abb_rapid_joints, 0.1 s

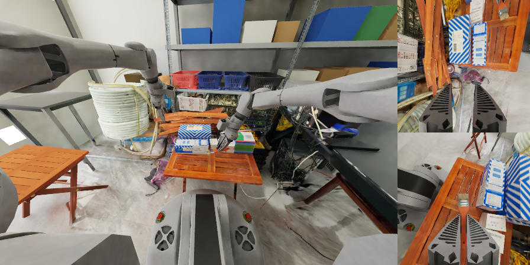R joints 28 -38 -117 -74 37 -8 60, 436 -101 106, 0 36 -93, 97 24 10, 15. L joints -43 40 112 -77 -18 32 -67, 559 252 286, 36 1 -93, -93 2 -36, 70. Base. Camera -123 27 600, 83 0 -55, 0 -100 0
T_ROB_R: MoveAbsJ [28.1,-37.7,-116.7,-74.5,37.5,-8.4,60.2], vmax, fine, tool0;
T_ROB_R: g_MoveTo 15.3;
T_ROB_L: MoveAbsJ [-42.6,40.3,111.6,-76.9,-18.4,32.0,-66.5], vmax, fine, tool0;
T_ROB_L: g_MoveTo 70.1;
Set_base [0.0,0.0,0.0];

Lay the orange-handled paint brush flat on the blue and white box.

T_ROB_R: MoveAbsJ [28.2,-34.0,-115.3,-73.3,39.6,-13.7,58.8], vmax, fine, tool0;
T_ROB_R: g_MoveTo 8.6;
T_ROB_L: g_MoveTo 70.0;
Set_base [-0.1,0.0,0.0];
